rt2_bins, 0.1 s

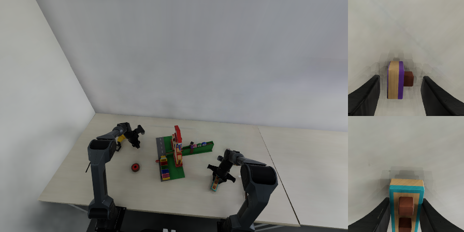R 241 -272 25, -23 11 -97, -42 -91 -1, 31. L 433 290 28, 8 -12 -99, -75 -66 2, 46. Camera -93 -7 906, 69 4 -72, 10 -99 3

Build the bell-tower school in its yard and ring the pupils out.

0 128 128 127 128 128 128 255 128 128 128 128 128 128 137
